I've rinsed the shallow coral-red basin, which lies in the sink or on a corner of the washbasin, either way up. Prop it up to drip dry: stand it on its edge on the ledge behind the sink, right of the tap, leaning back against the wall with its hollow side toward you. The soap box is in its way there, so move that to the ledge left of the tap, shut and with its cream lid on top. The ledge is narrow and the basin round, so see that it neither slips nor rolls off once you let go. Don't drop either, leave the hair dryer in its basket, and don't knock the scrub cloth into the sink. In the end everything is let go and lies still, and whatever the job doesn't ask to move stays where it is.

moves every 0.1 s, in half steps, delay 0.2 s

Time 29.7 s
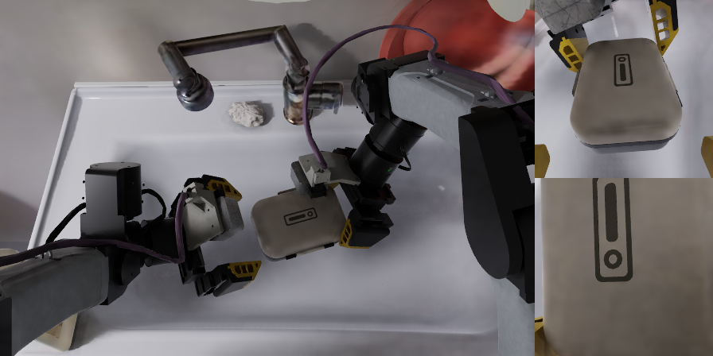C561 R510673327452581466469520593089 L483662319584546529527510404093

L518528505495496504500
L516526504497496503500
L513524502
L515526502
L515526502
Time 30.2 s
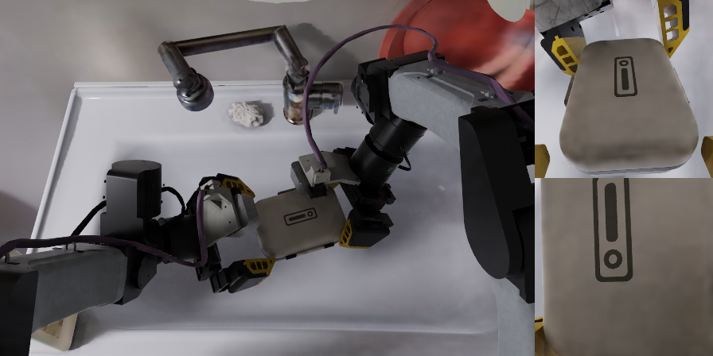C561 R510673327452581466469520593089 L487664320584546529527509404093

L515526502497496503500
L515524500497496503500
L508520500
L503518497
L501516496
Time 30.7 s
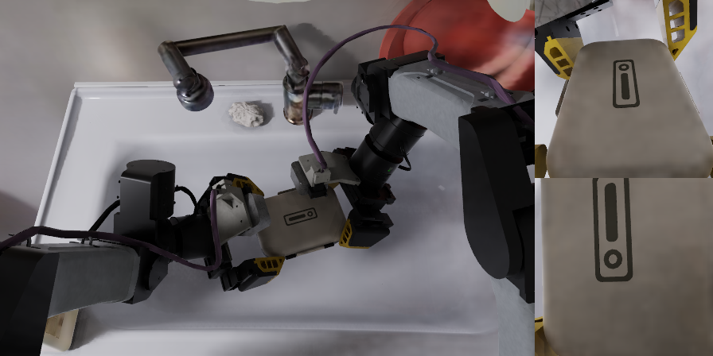C561 R510673327452581466469520593089 L490666321584546529528509404093

L501516496
L501516496
L501516496
L500516494
L500514494
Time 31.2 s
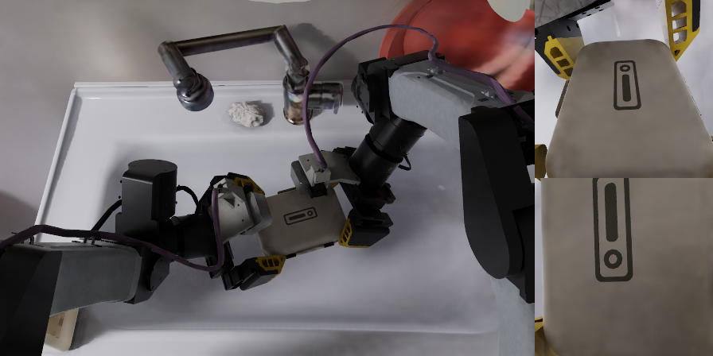C561 R510673327452581467469519593089 L490666322583547529528509405093

L501508496
hold
hold
L500500500500500500460
L500500500500500500460
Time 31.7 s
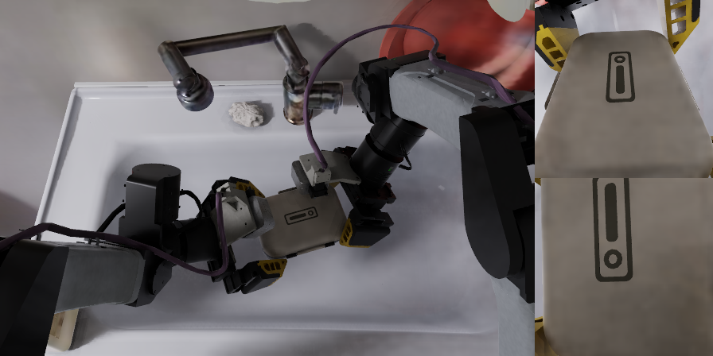C561 R510673327452582467469519593089 L490668321583548529529509405093

L499498498500500500460
L499500498500500500460
L499500498500500500460
hold
hold
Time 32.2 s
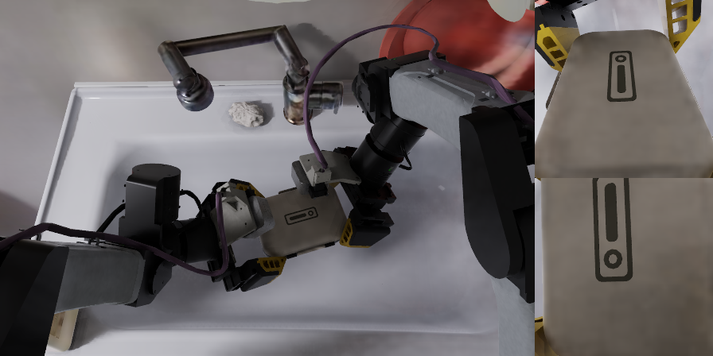C561 R510673327452582467469519593089 L490668321582548530529509405086

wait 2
R499500498500500500514
R499500498500500500507
R499500498500502500506
L502496501
R504502499 L503494503
R504502499 L503494503
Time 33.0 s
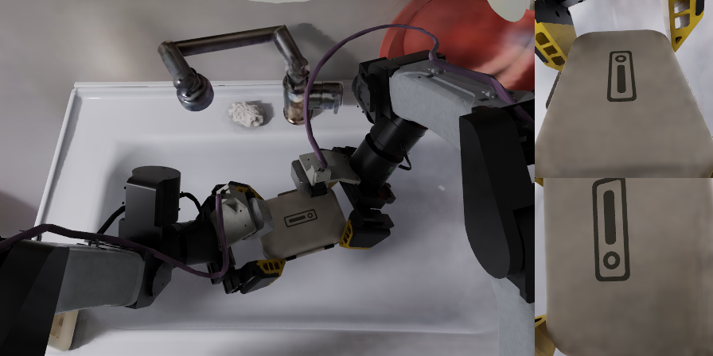C561 R510673327451581467469520593094 L490669321582549530530508405086

R519478507 L501494504
R532454518 L501494504
R530454516 L501494504
R530450518504504499500 L501494504
R529454506503510497500 L501494504
R524456497505524496500 L478494519501486496490
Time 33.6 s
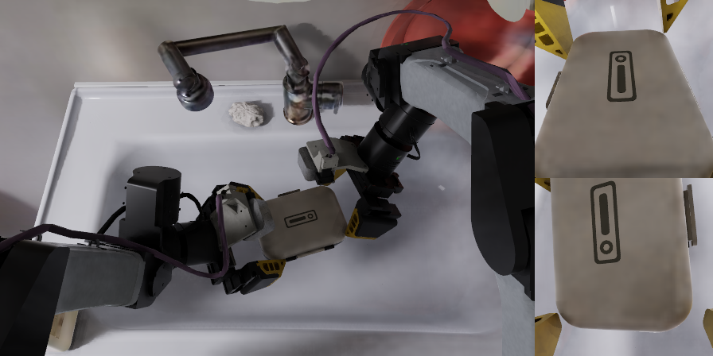C561 R513669330450581468472520594094 L490669320582549529529508405086

R520454496510536497500 L453494532502470491490
R516458491512546497500 L434492544501456489490
R513464501514552498500 L424494547501448487490
R510468505515554500500 L427492550503448489490
R509468510516556499500 L429488556505446488490
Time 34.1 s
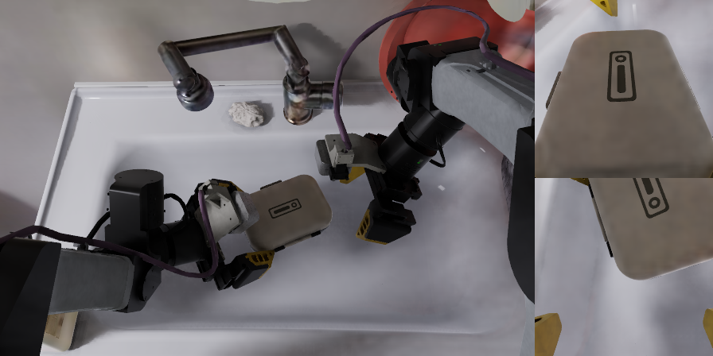C561 R517662326448582477489520597094 L484669324579547540542506409086

R510468512517556501500 L427490558505444490490
R510466512516556499500 L425494557504442491490
R512464513516558499500 L422494556502442491490
R516464514518558497500 L420492556504440493490
R518466512517558495500 L418492557504440493490
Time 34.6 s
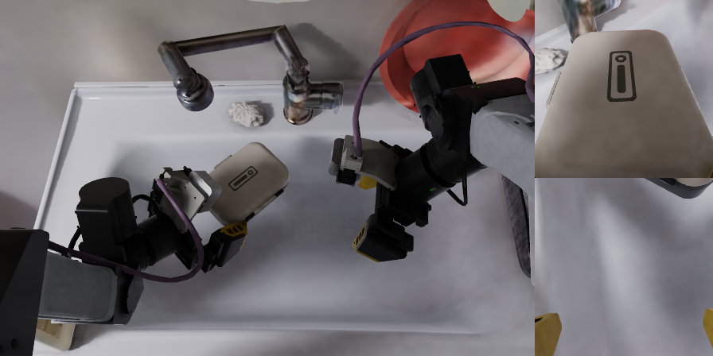C561 R519657321444583498521516596094 L471668333565542563569503427086

R520466513517560495500 L416494555503440495490
R520466513517560495500 L413494554503438495490
R518466512517558495500 L412492556503438495490
R520466511517558495500 L415492558505440496490
R522466512519560494500 L417490559505442496490
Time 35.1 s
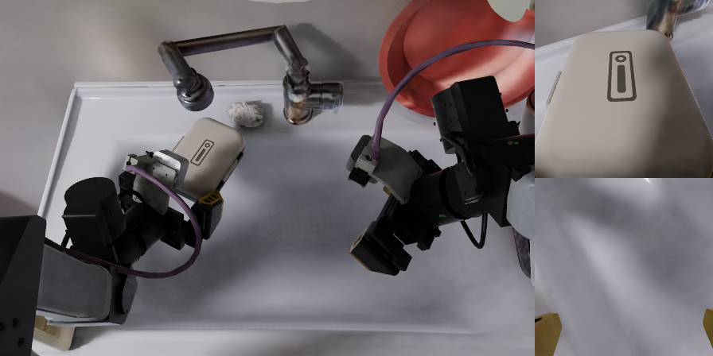C561 R522652317449584520553512584094 L459667342542541581589500454086

R524466512520562496500 L425490557506444498490
R524464512520562496500 L432492553506446498490
R527462513520564496500 L446498557506454498490
R527460513520564496500 L459502562506462498490
R530462510520564496500 L477504573506474500490
